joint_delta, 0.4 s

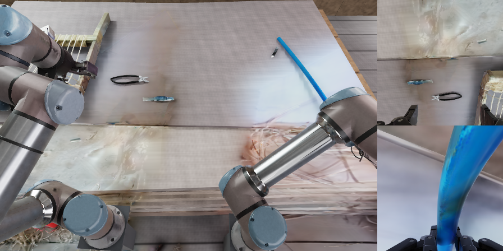R joints 30 -39 88 -160 -52 -74, 640 -784 85, 68 7 -73, -30 93 -19, 26. L joints 72 -126 111 -102 -81 -16, 377 340 526, 47 0 -88, -1 100 0, 88. Camera -140 -29 1063, 55 2 -84, 6 -100 2

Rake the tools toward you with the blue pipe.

R489499465639525343474
